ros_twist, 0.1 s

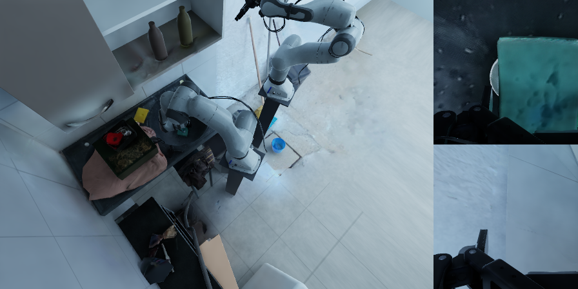R 353 -367 418, 52 -1 -85, 0 100 -1, 87. L 490 224 -195, -2 -1 -100, -92 -39 2, 88. Camera -108 773 1307, 18 -34 -92, -88 -47 0

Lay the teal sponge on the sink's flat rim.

right_twist: {linear: {x: 0.000, y: 0.000, z: 0.000}, angular: {x: 0.00, y: 0.00, z: 0.00}}
right_gripper: {position: 0.087}
left_twist: {linear: {x: 0.006, y: 0.002, z: -0.007}, angular: {x: 0.00, y: 0.00, z: 0.00}}
left_gripper: {position: 0.088}
